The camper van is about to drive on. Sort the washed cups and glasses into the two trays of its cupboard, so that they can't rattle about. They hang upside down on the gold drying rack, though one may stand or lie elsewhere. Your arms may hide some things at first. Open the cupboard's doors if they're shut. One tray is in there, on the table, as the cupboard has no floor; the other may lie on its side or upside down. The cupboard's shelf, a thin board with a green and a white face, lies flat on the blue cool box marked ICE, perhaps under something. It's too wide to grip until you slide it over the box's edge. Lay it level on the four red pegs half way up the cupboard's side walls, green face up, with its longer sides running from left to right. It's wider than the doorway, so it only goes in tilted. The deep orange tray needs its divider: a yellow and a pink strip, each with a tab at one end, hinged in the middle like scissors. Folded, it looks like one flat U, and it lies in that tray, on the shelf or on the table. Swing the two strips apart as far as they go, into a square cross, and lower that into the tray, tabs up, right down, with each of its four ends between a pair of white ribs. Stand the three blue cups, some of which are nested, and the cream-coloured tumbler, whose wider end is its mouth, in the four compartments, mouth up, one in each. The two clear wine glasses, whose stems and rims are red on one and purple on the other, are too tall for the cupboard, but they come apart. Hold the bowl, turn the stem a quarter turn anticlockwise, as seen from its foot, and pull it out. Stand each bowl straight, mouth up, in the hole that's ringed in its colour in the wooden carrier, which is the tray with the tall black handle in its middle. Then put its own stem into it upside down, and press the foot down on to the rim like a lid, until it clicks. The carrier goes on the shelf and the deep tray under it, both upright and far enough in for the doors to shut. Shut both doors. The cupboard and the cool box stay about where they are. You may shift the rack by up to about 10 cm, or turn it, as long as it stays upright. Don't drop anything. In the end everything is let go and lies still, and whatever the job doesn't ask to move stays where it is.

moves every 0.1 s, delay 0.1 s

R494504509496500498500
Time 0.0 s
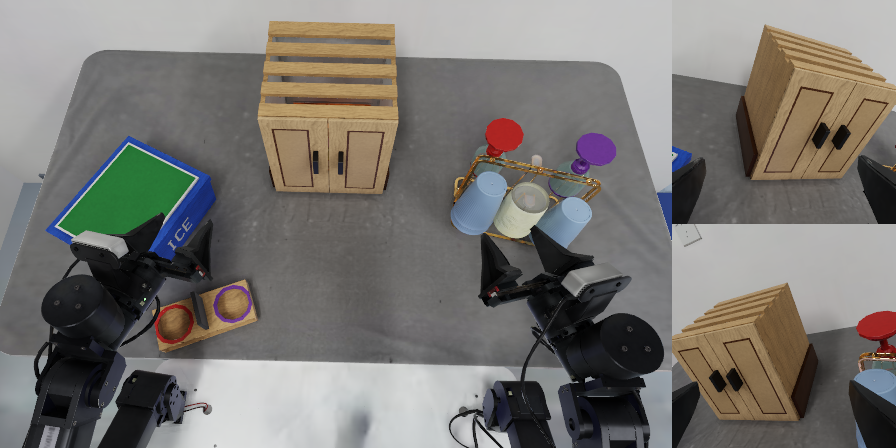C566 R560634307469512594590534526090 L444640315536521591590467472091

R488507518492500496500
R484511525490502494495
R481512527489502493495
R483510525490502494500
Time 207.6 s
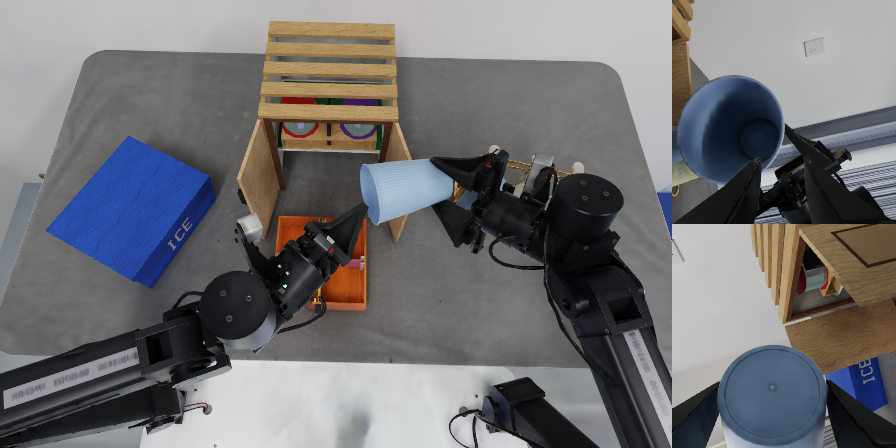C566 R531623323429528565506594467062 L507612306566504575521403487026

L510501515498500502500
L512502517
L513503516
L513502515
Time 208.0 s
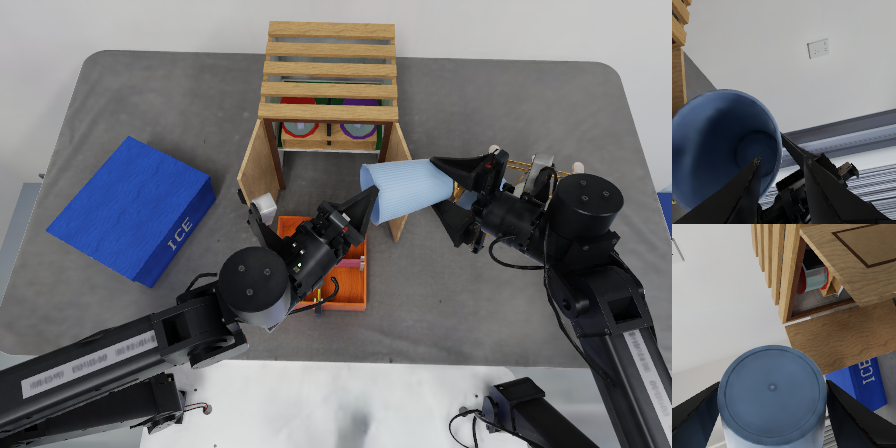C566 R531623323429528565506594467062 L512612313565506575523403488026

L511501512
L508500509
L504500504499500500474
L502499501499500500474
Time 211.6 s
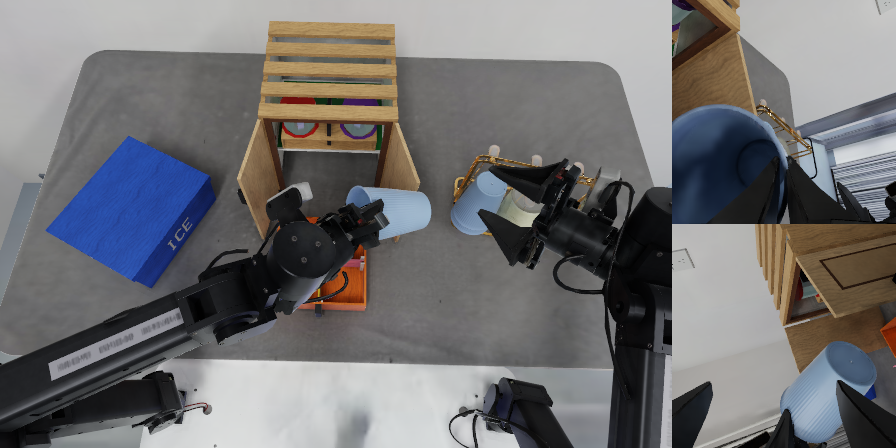C566 R548620316429527565506594468075 L515627314561535571558419489004

L502531504498503522497
L501530507498503522497
L500530509498504523497
L499531510498505522497
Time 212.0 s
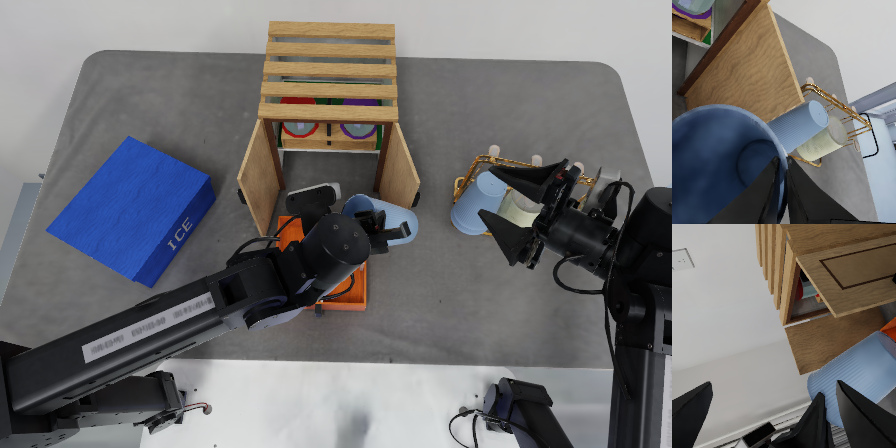C566 R548620316429527565507594468075 L517639316551554566580441487004

L498532511498505522497
L497531513498505522497
L496530513498505522497
L495530513498505522497
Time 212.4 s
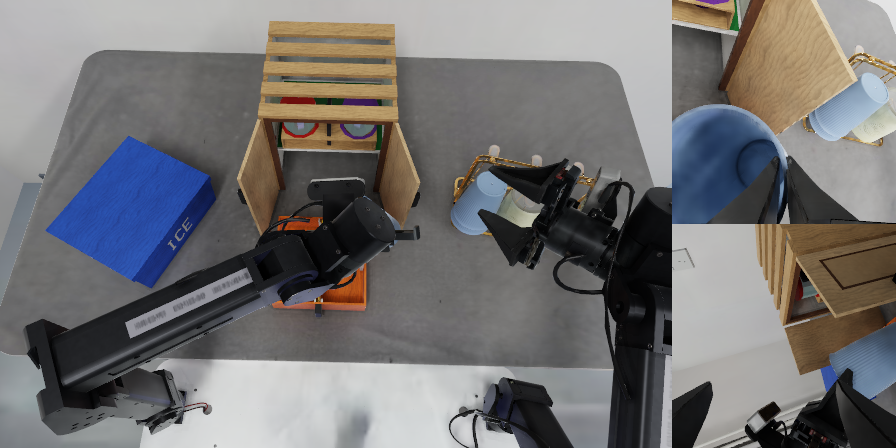C566 R548620316429527565507594468075 L517651321539568562592464482004

L494530512497505523497
L493530513497504523497
L491527512498503521497
L492519509500502515497
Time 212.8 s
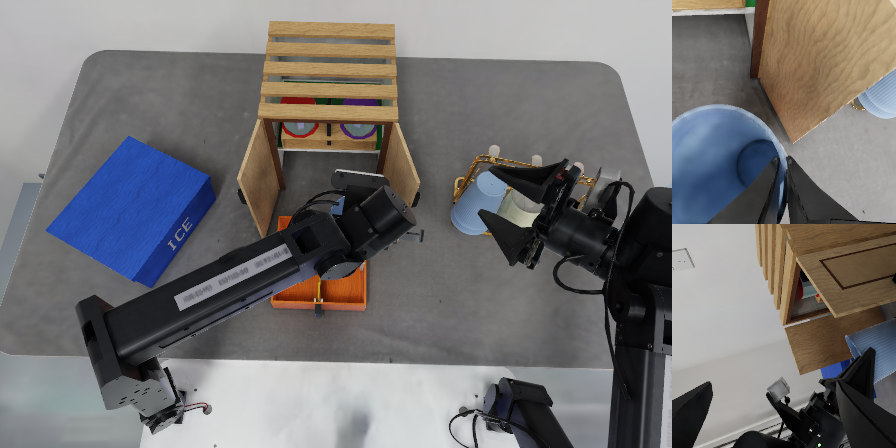C566 R548620316429527565507594468075 L516661325524579556596488476004

L492515507500501512497
L494513508500501511497
L493514508500501511497
L493512507500500510497
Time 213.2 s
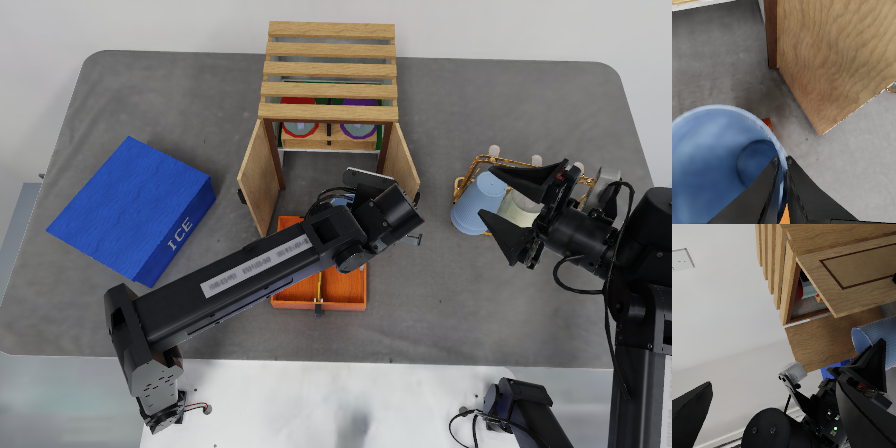C566 R548620316429527565507594468075 L515666326516582555596499473004

L495508505500500507497
L495507505500499507497
L495508505500499507497
L494510506501500508497
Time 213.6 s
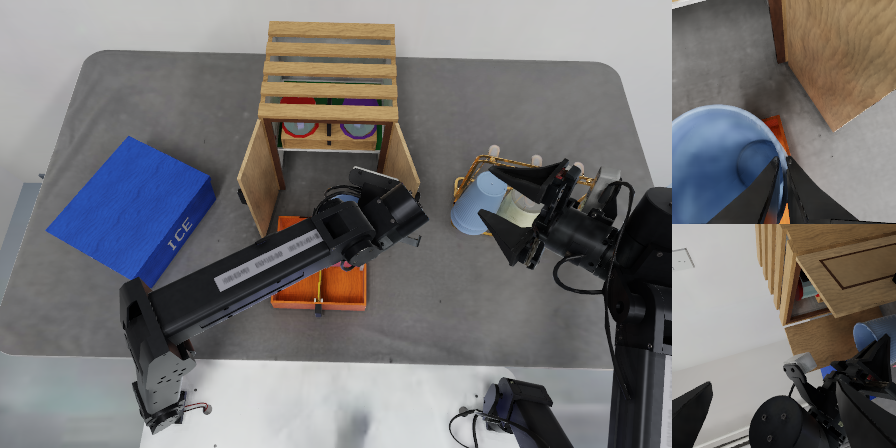C566 R548620316429527565507594468075 L514668327510584554595507471004

L494510506500500508497
L495506505501499505497
L495503503501499503497
L496502503
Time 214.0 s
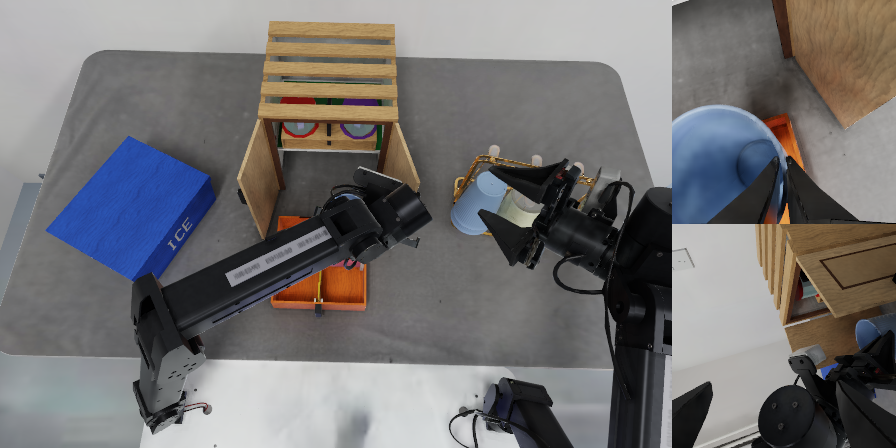C566 R548620316429527565507594468075 L513671328507584553595512470004

L496501503
L497501503
L497501503
L497501502
